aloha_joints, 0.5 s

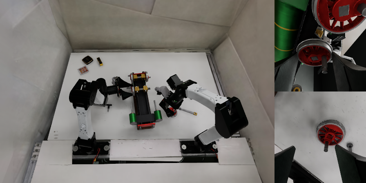R joints 27 87 55 -50 -15 -23, 206 -164 69, 0 30 -95, 78 -59 -18, 81. L joints -10 121 40 76 67 -108, 326 79 122, 22 -97 -4, 39 5 92, 66. Camera -178 44 953, 51 0 -86, -1 -100 0
[-0.178, 2.107, 0.691, 1.329, 1.174, -1.891, 0.69, 0.480, 1.522, 0.967, -0.869, -0.267, -0.396, 0.85]

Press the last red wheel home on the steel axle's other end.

[-0.178, 2.107, 0.691, 1.329, 1.174, -1.891, 0.54, 0.505, 1.474, 0.918, -0.764, -0.077, -0.276, 0.85]
